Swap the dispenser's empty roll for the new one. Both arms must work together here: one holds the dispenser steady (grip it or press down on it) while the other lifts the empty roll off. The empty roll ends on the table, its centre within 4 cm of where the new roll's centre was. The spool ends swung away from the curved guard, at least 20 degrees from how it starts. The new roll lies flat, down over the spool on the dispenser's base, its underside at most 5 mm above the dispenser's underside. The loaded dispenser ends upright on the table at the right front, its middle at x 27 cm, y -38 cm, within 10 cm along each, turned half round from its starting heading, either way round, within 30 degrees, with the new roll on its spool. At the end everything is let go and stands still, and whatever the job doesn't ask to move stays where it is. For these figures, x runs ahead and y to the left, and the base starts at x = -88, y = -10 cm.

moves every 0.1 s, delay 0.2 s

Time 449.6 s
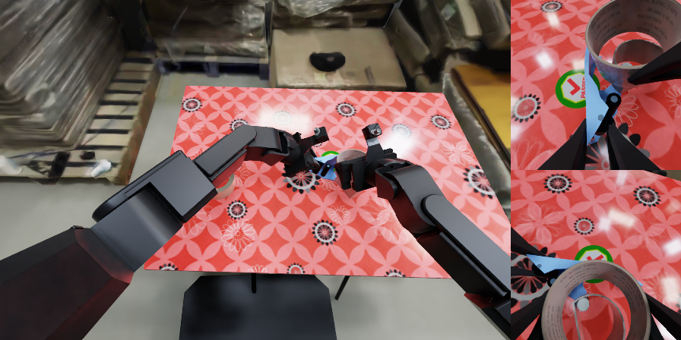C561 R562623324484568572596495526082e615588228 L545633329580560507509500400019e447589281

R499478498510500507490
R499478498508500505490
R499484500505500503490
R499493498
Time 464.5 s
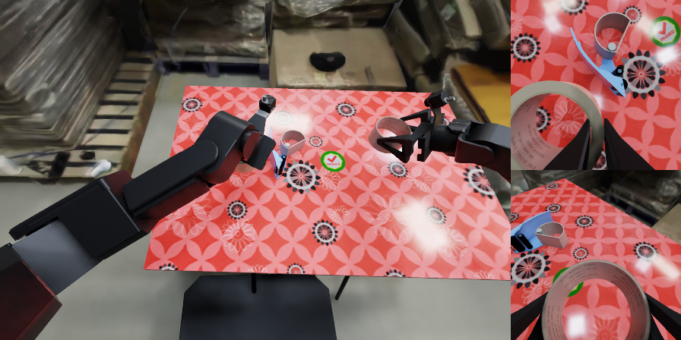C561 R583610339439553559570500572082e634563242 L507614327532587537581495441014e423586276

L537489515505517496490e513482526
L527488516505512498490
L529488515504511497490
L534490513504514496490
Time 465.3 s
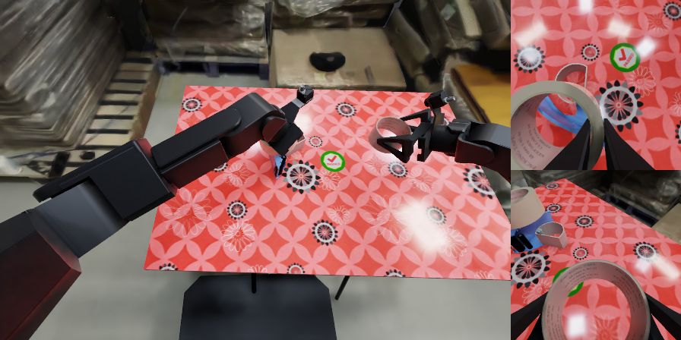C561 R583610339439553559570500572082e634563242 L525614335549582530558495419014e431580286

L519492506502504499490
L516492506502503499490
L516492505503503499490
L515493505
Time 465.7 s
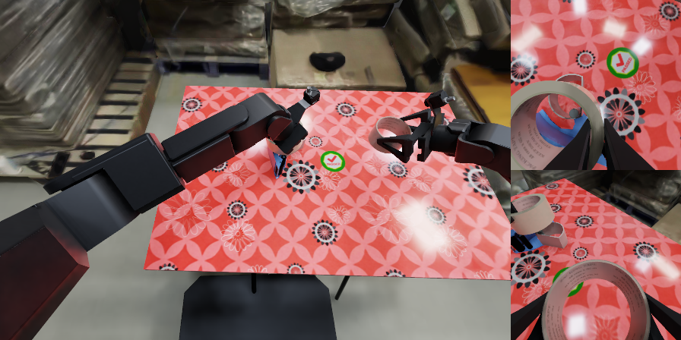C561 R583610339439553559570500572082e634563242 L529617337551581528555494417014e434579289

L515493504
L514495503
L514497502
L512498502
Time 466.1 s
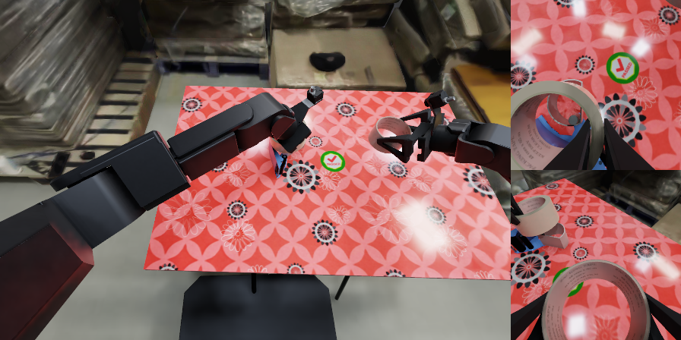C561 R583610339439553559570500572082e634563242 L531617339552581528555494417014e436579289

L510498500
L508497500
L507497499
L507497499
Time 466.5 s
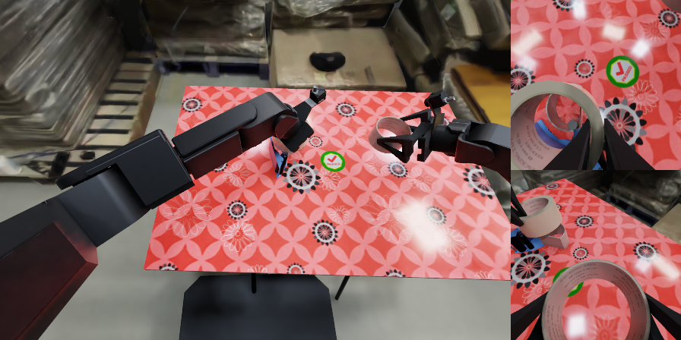C561 R583610339439553559570500572082e634563242 L532618339552580528555494416014e438578290

L507497499
L507497499
L506496500
L505491501
L504490502
L503491502
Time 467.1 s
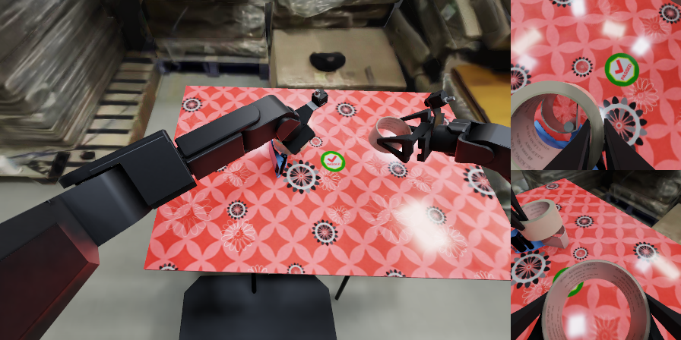C561 R583610339439553559570500572082e634563242 L533619338551581528554495416014e438578290

L502493502
L502495500
L501496500
L502496500
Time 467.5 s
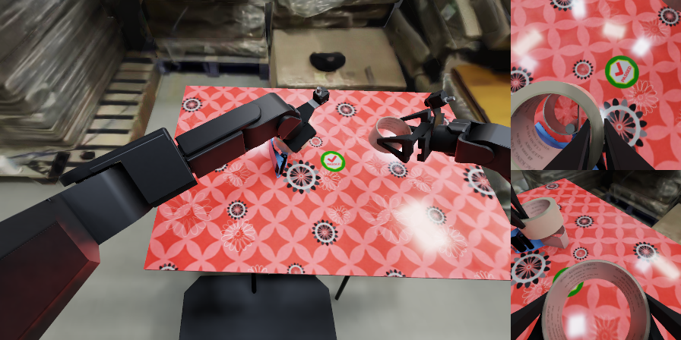C561 R583610339439553559570500572082e634563242 L534618339551581528554495416014e439578291

L501496500
L501497500
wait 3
L501503502499500499490
L503508504498501498490
L501511505
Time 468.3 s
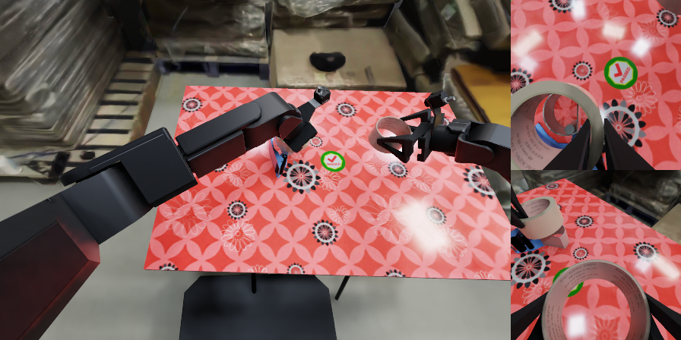C561 R583610339439553559570500572082e634563242 L534617339553580528552495415014e439578291

L496514506498498501490
L494510504498498501490
L496507501
L496506501
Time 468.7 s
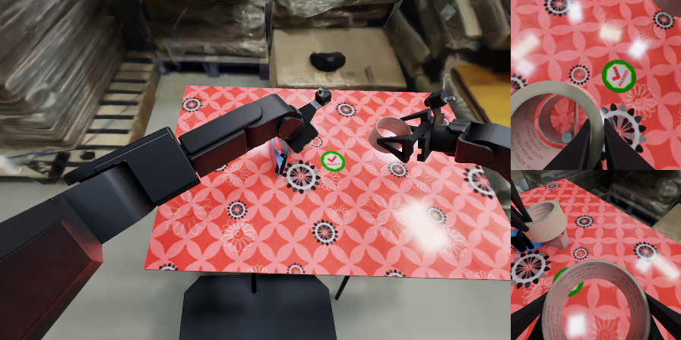C561 R583610339439553559570500572082e634563242 L536619340554580527551494414014e440578291

L497506501
L497506501
L496506501
L500505501
L503504501
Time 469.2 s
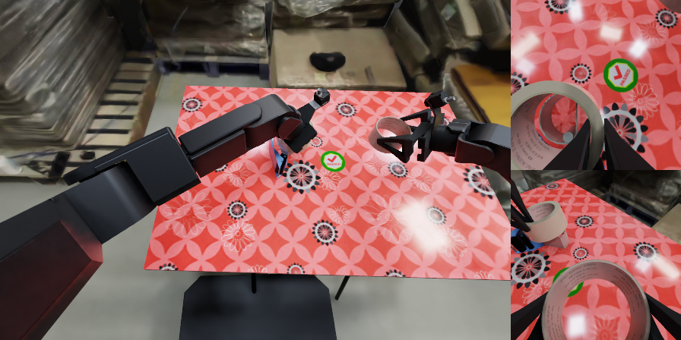C561 R583610339439553559570500572082e634563242 L535620340554580527552494415014e440578291

L506503501
L507501502
L504501502
hold
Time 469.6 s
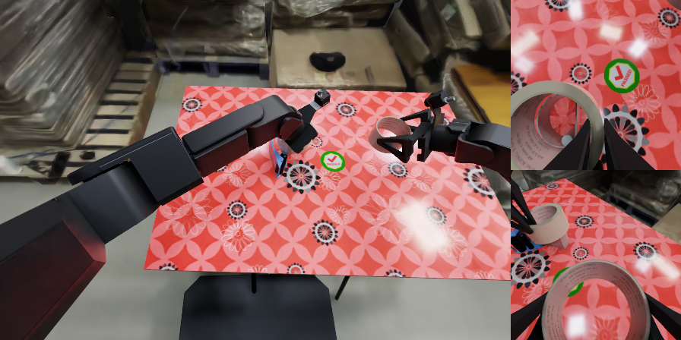C561 R583610339439553559570500572082e634563242 L537621340554580526552493415014e441578291

L500501501
L501502501
L501505501
L501507500
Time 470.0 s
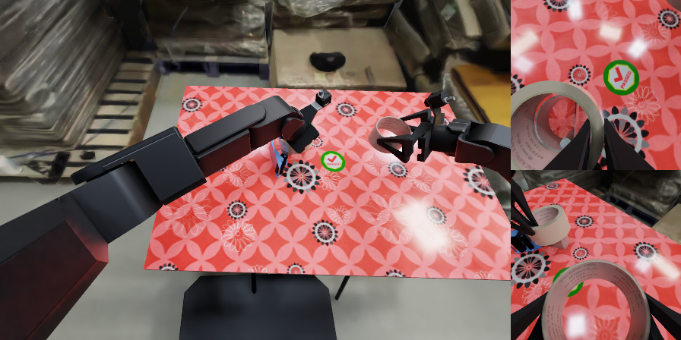C561 R583610339439553559570500572082e634563242 L537622341554580526553493415014e442578291

L501508500500500502490
L501510499499500504490
L502509498499501504490
L502505499
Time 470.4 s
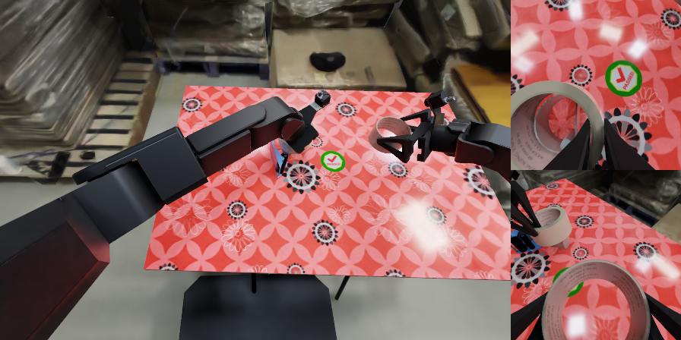C561 R583610339439553559570500572082e634563242 L537624341553581526553492416014e443578291

L500502501
hold
hold
hold
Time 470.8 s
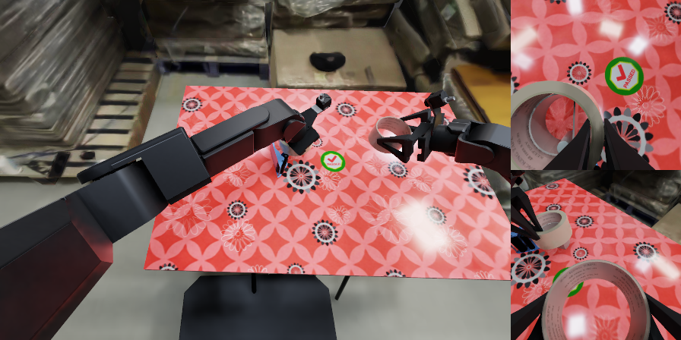C561 R583610339439553559570500572082e634563242 L538625341552582525553492416014e444578292

L501505500499501505490
L502508501498501509490
L504509502498500509490
L503509501498500508490
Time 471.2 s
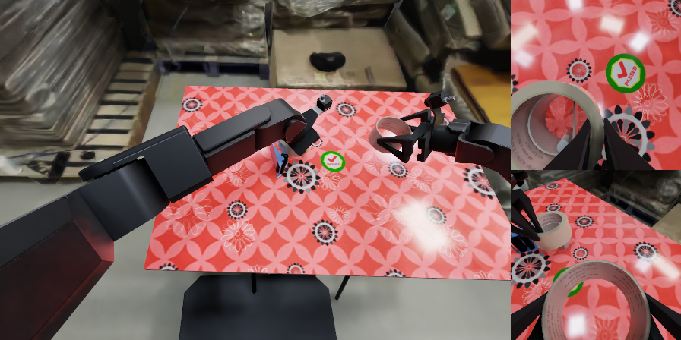C561 R583610339439553559570500572082e634563242 L538627341547585523553494415014e447577293

L500512501498500507490
L499514502499500505490
L498513502499500503490
L498512500
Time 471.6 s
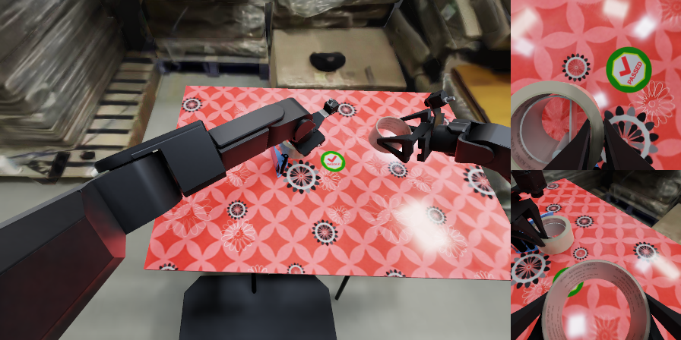C561 R583610339439553559570500572082e634563242 L539631341539590521553496415014e451576295

L498507500
L499504499
L500502498
L500502498
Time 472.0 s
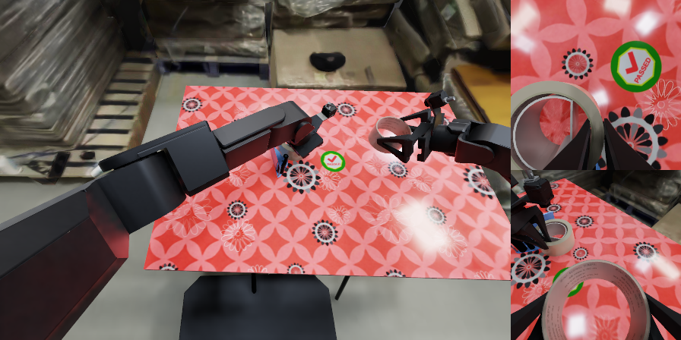C561 R583610339439553559570500572082e634563242 L539634342538590520553496415014e453575295

L500502498500500500514
L500502498500500500510
L499501498500500500508
L499502498
L499502498
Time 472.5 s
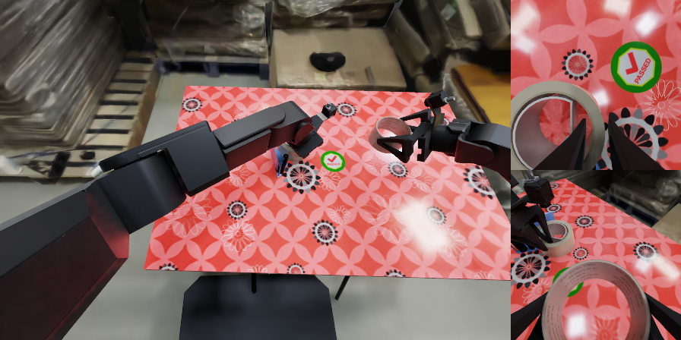C561 R583610339439553559570500572082e634563242 L539634342539590521553497415023e453575295

L499501498
L499490499
L499480499
L501469499
L499463503
L489459503
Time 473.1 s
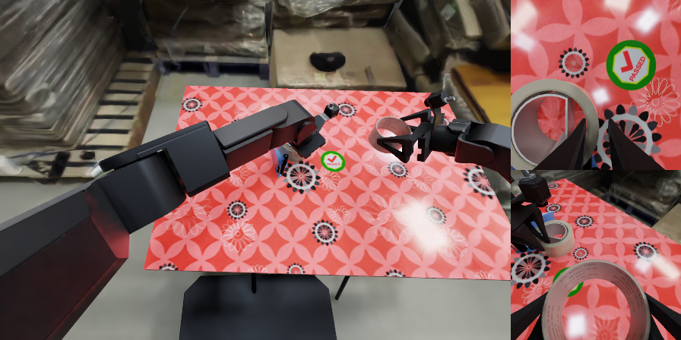C561 R583610339439553559570500572082e634563242 L540630339537591519552497415023e452575295

L481459499
L475465492
L474468489
L473470486
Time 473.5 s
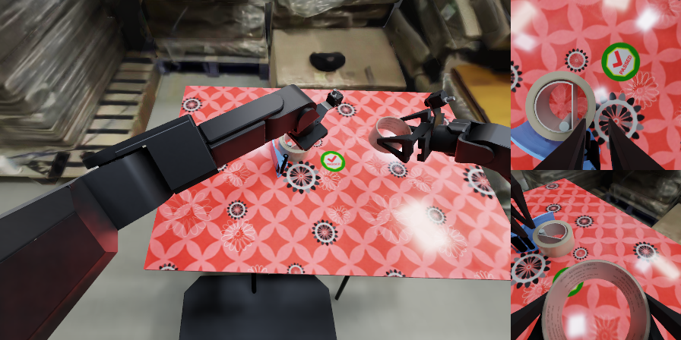C561 R583610339439553559570500572082e634563242 L534618337536591520553497415023e445574295

L484481491
R493499499 L481486491500499498540
R486500497500499500490 L472487488499498499540e469495494
R478500494500497501490 L463484487500497498540e459492492
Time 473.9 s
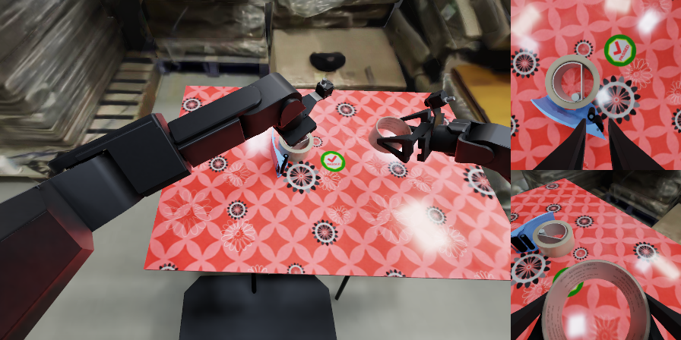C561 R583610340440553560571500571082e634563242 L527610334537591521553498415037e434573294

R482500494 L473489493501499500540
R473503492499497501490 L478491491502497499532
R461505489499496501490 L473491490502493498516
R449505484499494503490 L462492488502491498500e463496484
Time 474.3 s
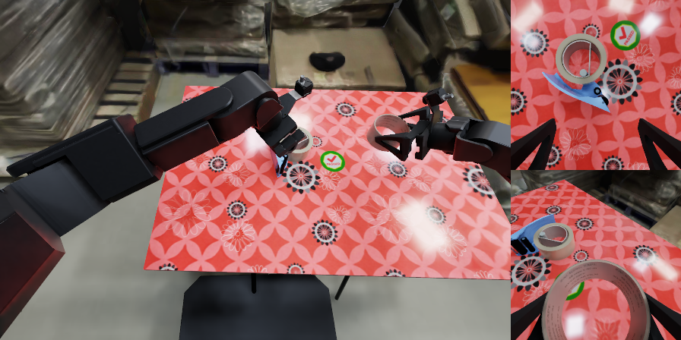C561 R581609340441554560571498571082e633564242 L516606331537590524557498418096e424571291

R463505486499495503490 L472496493501494499500e473493491
R466504488500495502490 L475495493502496499500
R463504489499496501490 L473495491502494498500
R451503485499495503490 L462495490502492499500
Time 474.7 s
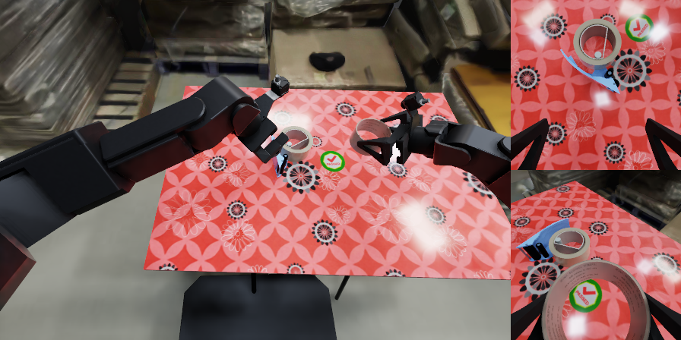C561 R569610337438553558567498574082e631568242 L505604328536588530565499424099e414570286

R461502487500495503490 L471498494501494499500
R464502487499495502490 L474494495502494498500e476491488
R462504487499496501490 L469493495502492498500e473490484
R451501486500494502490 L459496490501492500500
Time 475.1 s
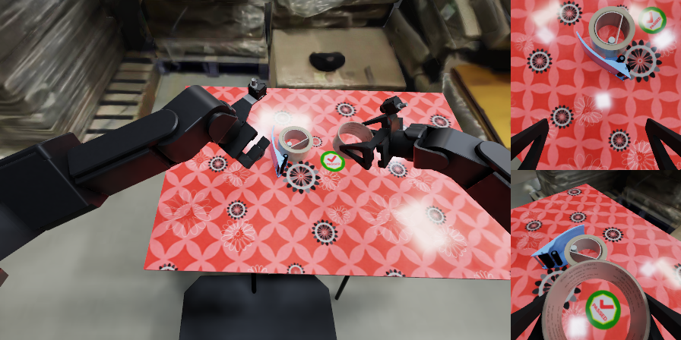C561 R558611334436554555565499576082e627573243 L495603327534586537573500432099e406569280

R462500487499495503490 L473498492500495499500
R465499489500496503490 L475496492501495498500
R463500489500497501490 L469493495502492498500
R451500486500495502490 L460495492502491499500
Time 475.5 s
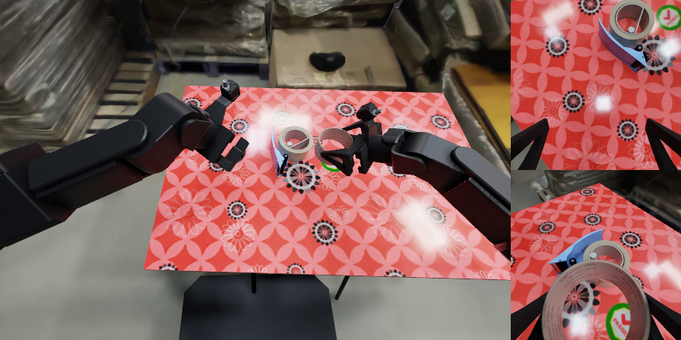C561 R546611331434554552562499579082e623578245 L484602324531586541578501438099e397567274

R461497488500495503490 L472496494502494499500
R465498489500496503490 L474495494501494499500
R464498490500496501490 L469493494502492498500
R452497487500494503490 L460494492502491499500
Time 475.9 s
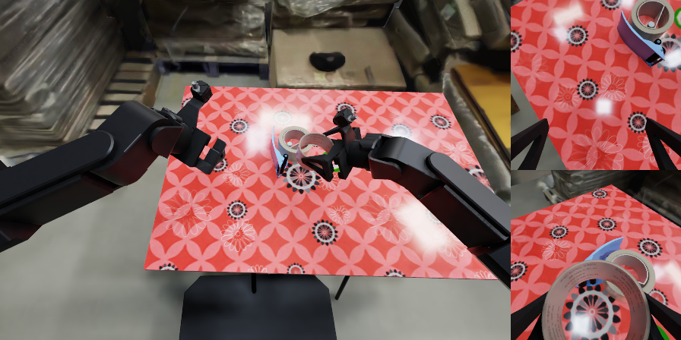C561 R534613328432554550559500581082e617583246 L472602322528584546584502446099e389564266

R463494491501496503490e479516504 L471496493501494500500
R467495492500497502490e479516503 L474495494501494499500
R463496490500496502490 L469493494502492498500
R454496488500495503490 L459494491502490500500
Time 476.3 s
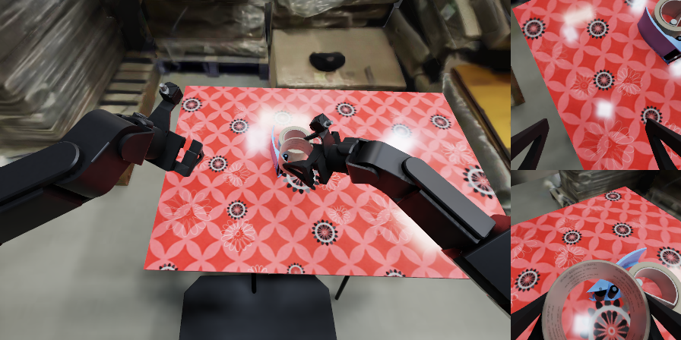C561 R522614324430555546555500583082e610588248 L461601321525582551589501454099e382561258

R465496490500496502490 L471495493501494500500
R466495492501496503490 L476495493501495499500
R464497493501496501490 L469494494502492498500
R454499490500495502490 L460494492501491500500
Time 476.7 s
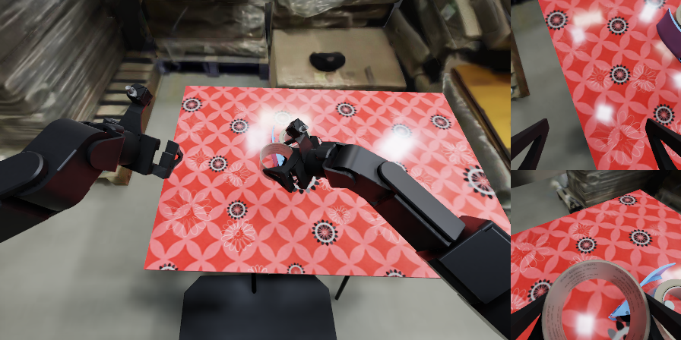C561 R511614322428554543552501586082e603593250 L450600319520581555593501464099e377556250

R465498493500497503490 L471494494501494501500
R471505496499498502490 L474493495502494500500
R469513498 L470494493502492498500
R459515497499498501490 L460494492501491500500e486476471
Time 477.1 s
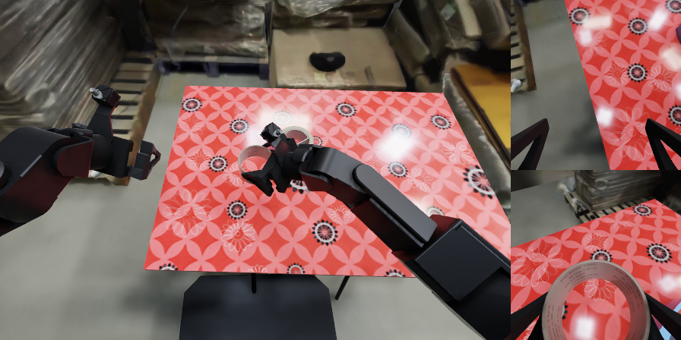C561 R498615319426553541548500588082e595597253 L439599317516579559596501473099e372550242

R468509496499498501490 L472493495501494501500e491483480
R474513501 L476494496502494500500
R474520505 L472494494502493499500
R469525503 L464494493501492501500
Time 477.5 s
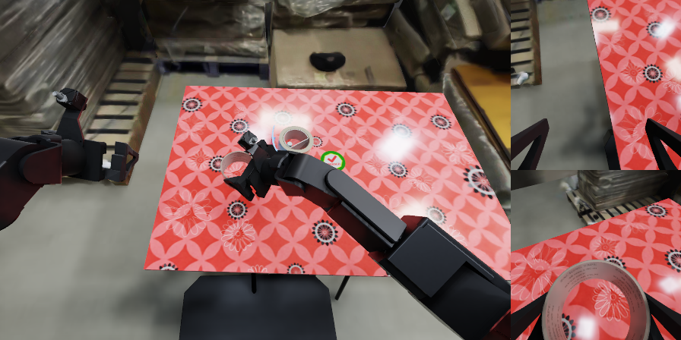C561 R488620319425553540547500588082e586599255 L428598315511577562599499483099e369543234

R475518500 L474493496501495502500
R482516501 L482495498501497501500
R485515503 L485497498500497500500
R484516501 L483497498500496501500
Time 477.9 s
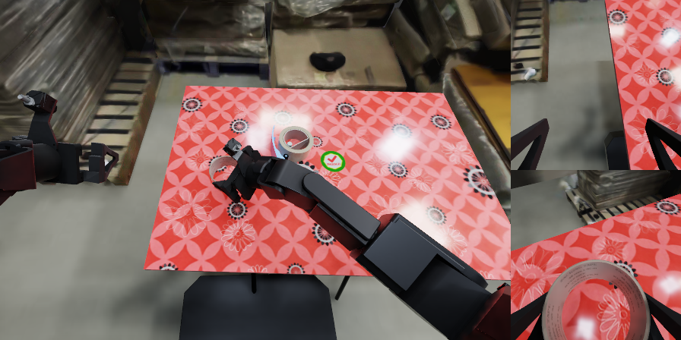C561 R480628320425553540547500588082e580601257 L419597313507576564599499490099e366536230

R485512500 L485496500501496501500
R488507499 L488498499
R491505499 L491498500
R491505498 L492498500
